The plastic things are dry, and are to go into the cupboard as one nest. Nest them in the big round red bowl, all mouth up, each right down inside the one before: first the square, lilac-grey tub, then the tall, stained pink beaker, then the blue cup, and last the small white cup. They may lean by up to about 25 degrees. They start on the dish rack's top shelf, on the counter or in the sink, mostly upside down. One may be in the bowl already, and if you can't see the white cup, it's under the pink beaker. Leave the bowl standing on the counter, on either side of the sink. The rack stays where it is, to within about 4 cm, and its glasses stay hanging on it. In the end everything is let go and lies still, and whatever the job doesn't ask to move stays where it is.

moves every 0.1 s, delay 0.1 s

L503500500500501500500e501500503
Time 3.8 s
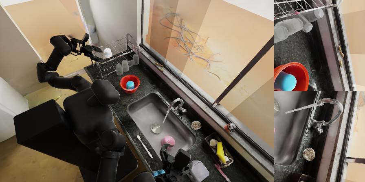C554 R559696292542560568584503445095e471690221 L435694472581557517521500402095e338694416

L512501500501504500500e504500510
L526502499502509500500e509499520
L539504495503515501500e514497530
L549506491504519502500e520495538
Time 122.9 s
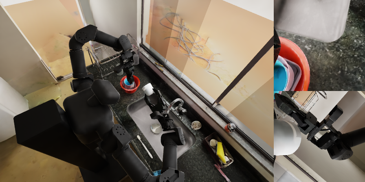C554 R522693386459486590572435523056e530694249 L492726422515594469427532561000e414626437

L547423436451487479500e481529530
L541415460455488481500e483529526
L532425484465489484500e486524520
L518451497478492490500e490515511
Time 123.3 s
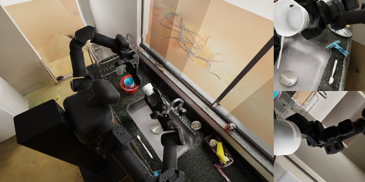C554 R522693386459486590572435523056e530694249 L510695399547548426437577510000e407636448

L506479500491497495500e496506504
L501495500
hold
L501499501
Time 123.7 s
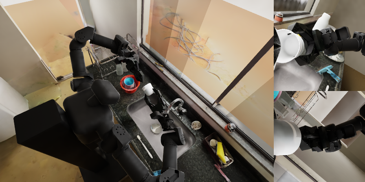C554 R522693386459486590572435523056e530694249 L513687398553535422442581497000e405639450

L501498501
L501498501
L501499501
hold
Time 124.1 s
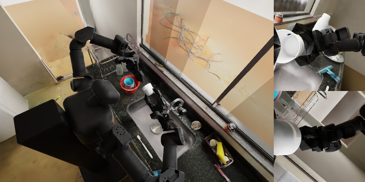C554 R522693386459486590572435523056e530694249 L513687398553534422442581496000e405639450

hold
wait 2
L503502496
L507504491
L508506487
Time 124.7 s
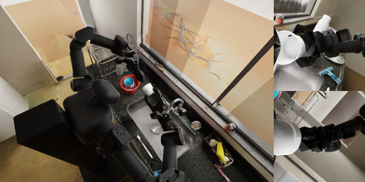C554 R522693386459486590572435523056e530694249 L514687398554534423443582496000e406639450

L507507487
L506507487
L506507487
L504505490
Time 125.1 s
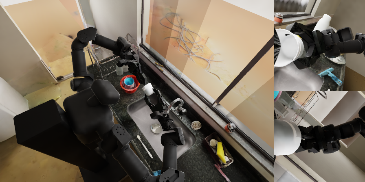C554 R522693386459486590572435523056e530694249 L518689393554534423443582496000e410638450

L504505490
L506505488
L505505488
L505505488
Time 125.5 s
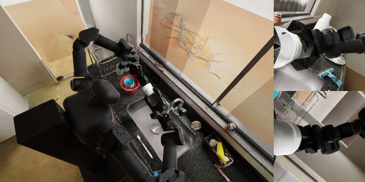C554 R522693386459486590572435523056e530694249 L520691390554534423443582496000e413638449

L506505488
L506506486
L505505488
L505505489
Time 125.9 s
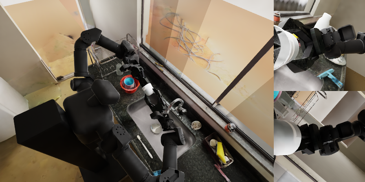C554 R522693386459486590572435523056e530694249 L523693386554534423443582496000e417637448

L506505489
L504504491
L502503493
L501502495
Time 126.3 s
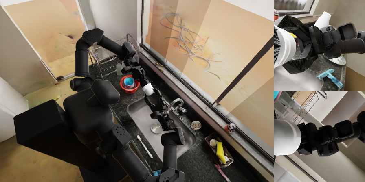C554 R522693386459486590572435522056e530694249 L525694383554534423442582496000e420637448

L500501496500500501538
L500500497500500501538
L500500498500501500532
L499500499500501500532
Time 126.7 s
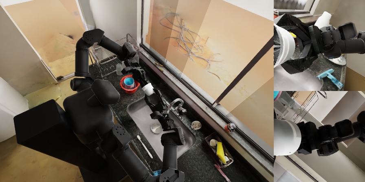C554 R523692386459485590572435522056e530693249 L525695382554534423442581495005e420637447

L499500499501500500532
R499500500500500500539 L499500499501500500532
R499500500500500500539 L499500499500501500532
R500500500500500500534 L500500499500501500531
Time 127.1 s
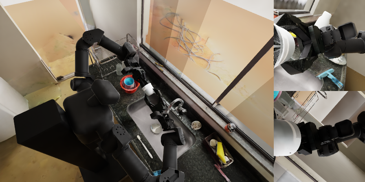C554 R522692386459486590572435522068e530693249 L525694382553534423442581496005e420636447

R501500500500500500518 L500502501500500500531
R501500500500500500506 L500501500500500500531
L500500500500500500531
L500500500500500500531
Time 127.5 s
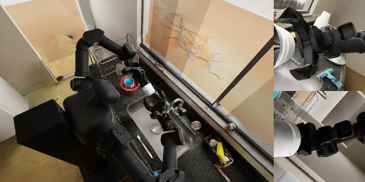C554 R522693386459486590572435523095e530693249 L525695382553534422442582496006e420637447

L500500500500500500531
L500500500500500500531
R502496496 L498495503500500500531
R503492493 L497491506500500500531
R504491493 L497489508500500500531
R502491493 L498489509500499500531
R502490492 L498488510500499500531
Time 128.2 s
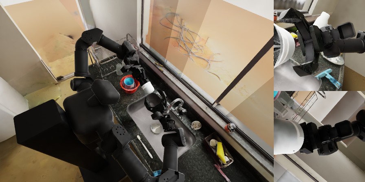C554 R524690384459485590573435523095e529692247 L524691383553534422442581496006e418636447

R503490492 L497487509501500500531
R503490492 L497487510501500499531
R501493495 L498491507500500499531
R500497498 L500497504500499500531
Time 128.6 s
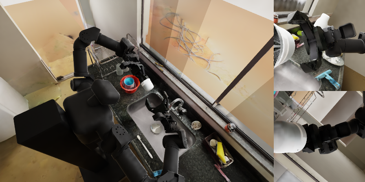C554 R525687381459485590572435523095e528689245 L523687386553534422442581496006e416635447

L500499501500499500531
L500500500500500500531
L500500501500500500531
L500500501500500500531
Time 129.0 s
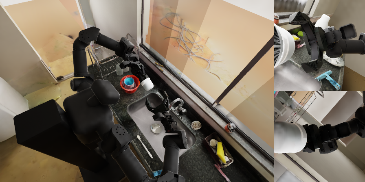C554 R525686381459486590572435523095e527689245 L523686387553534423442581496006e415635447

L500500501500500500531
L500500501500500500531
L496508502505502501531e500498498
L482531508516507505531e501491492
L466555522530511511531e502483485
L454568547542513515531e501478479
L447564575548513518531e500475474
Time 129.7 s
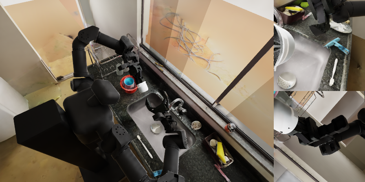C554 R525686381459486590572435523095e527689245 L511704394538564433434569529006e415631443

L444546596549511519531e499476472
L447523603546508518531e498478473
L457502589537504515531e497483477
L474494556523501509531e498490485
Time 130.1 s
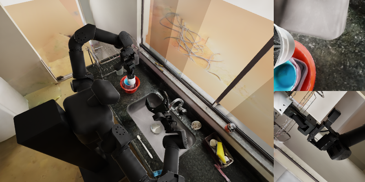C554 R525686381459486590572435523095e527689245 L488721433507599487430514570006e415622433

L491495522509500503531e499496494
L498498505502500501531
L500500501500500500531
L500500500500500500531
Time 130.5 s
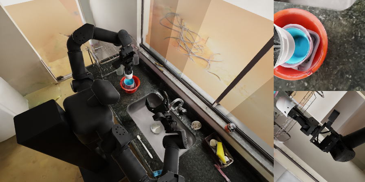C554 R525686381459486590572435523095e527689245 L483720442501600501430500571006e415620430

L500500500500500500531
L500506500500500500531
L500512500500500500531
L500516497499500500531
L500516496499500500531
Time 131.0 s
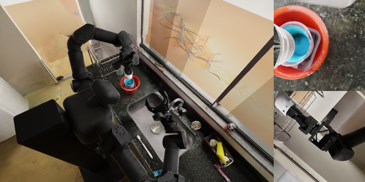C554 R525686381459486590572435523095e527689245 L483723443501600502430499571006e415620431

L500512496499501500531
L501511496499501500531
L502513496499500499531
L501515496499500499531
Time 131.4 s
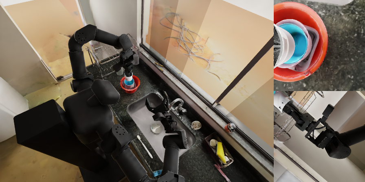C554 R525686381459486590572435523095e527689245 L483728443501600502430499571006e416621432

L500516496499500500531
L500512496499500500531
L501511497499501500531
L502513498499501499531
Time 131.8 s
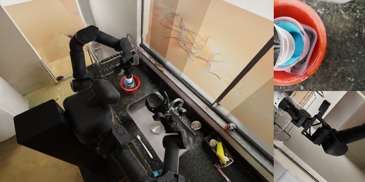C554 R525686381459486590572435523095e527689245 L483733443500600502430498571006e417623434

L501516497498500499531
L500516496498500500531
L500515497499500500531
L501515497499500500531
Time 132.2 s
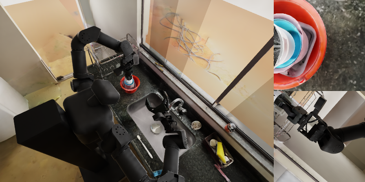C554 R525686381459486590572435523095e527689245 L483739443501600502430499571006e419625436

L501514497499501500531
L501514497499501499531
L501515496499500499531
L500516496499500500531
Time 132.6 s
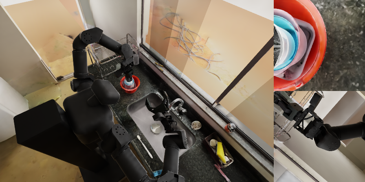C554 R525686381459486590572435523095e527689245 L483744443501600502430499571006e421626437

L500515496499500500531
L501514497499500500531
L501515497499501500531
L501509497499501499531
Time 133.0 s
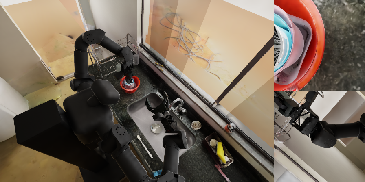C554 R525686381459486590572435523095e527689245 L483750443500600502429499571006e423628439

L501506496499500499531
L502505497499500499531
L501504497499501500493
L501502497499500500493
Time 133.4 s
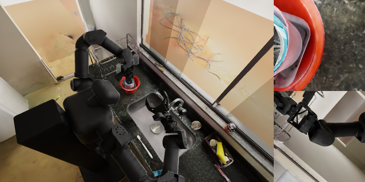C554 R525686381459486590572435523095e527689245 L483753443501600502430499571005e424629440

L502500498499500499495
L502500499
L502500498
L501500498
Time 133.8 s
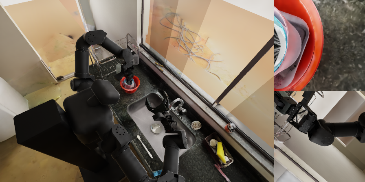C554 R525686381459486590572435523095e527689245 L483753443501600502430499571000e424629440

L501494499
L500488499
L501490501
L500489503
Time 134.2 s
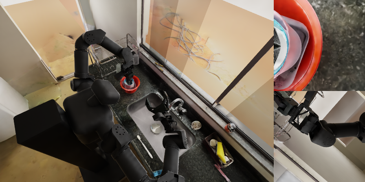C554 R525686381459486590572435523095e527689245 L483751442502600500430501571000e423628439

L499487502
L500485503
L499485503
L499487503
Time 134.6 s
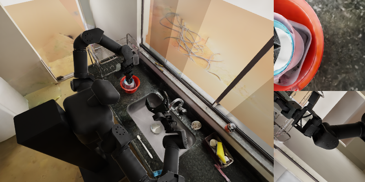C554 R525686381459486590572435523095e527689245 L484745442502600500430501571000e421627438

L499487503
L499486503
L499485503
L499485503
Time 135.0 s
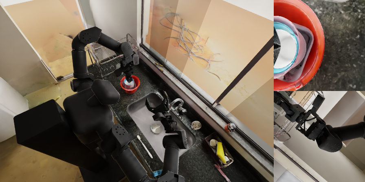C554 R525686381459486590572435523095e527689245 L483740442502600500430501571000e419625436

L499489503
L499489503
L498487503
L500485503
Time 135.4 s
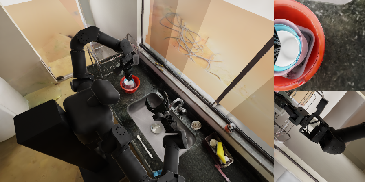C554 R525686381459486590572435523095e527689245 L483735442502600500430501571000e418624435

L500485503
L499489503
L499489503501500501540
L498487503501500501540
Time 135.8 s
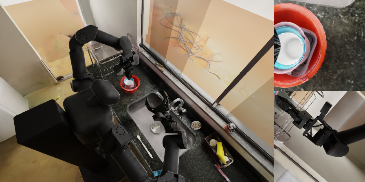C554 R525686381459486590572435523095e527689245 L484730442502600500430501571003e416622433

L499485503501500500540
L499484503501500500540
L499485503501500501540
L499491503501500501540
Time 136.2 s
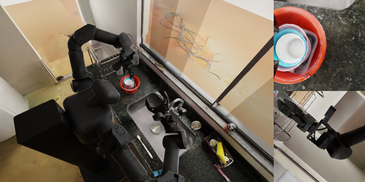C554 R525686381459486590572435523095e527689245 L483724442501600500430501571055e415621432

L499497503502500500531
L499499502501500500519
L498500501501500501508
L499500501
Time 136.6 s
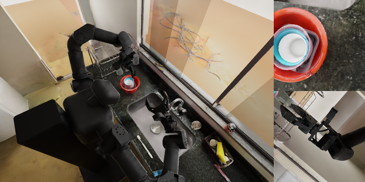C554 R525686381459486590572435523095e527689245 L484723442502600501430501572093e415620431

L499500502
L499501502
hold
hold
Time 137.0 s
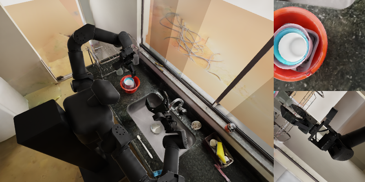C554 R525686381459486590572435523095e527689245 L483723442501600501430500571094e415620431

hold
hold
hold
hold
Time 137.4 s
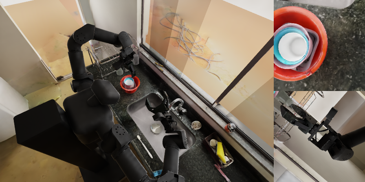C554 R525686381459486590572435523095e527689245 L483723442501600501430500571094e415620431

hold
hold
hold
hold
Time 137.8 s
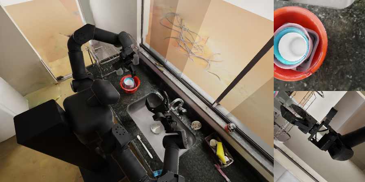C554 R525686381459486590572435523095e527689245 L483723442501600501430500571094e415620431

hold
hold
hold
hold
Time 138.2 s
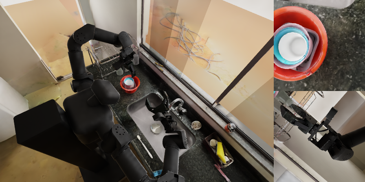C554 R525686381459486590572435523095e527689245 L483723442501600501430500571094e415620431

done
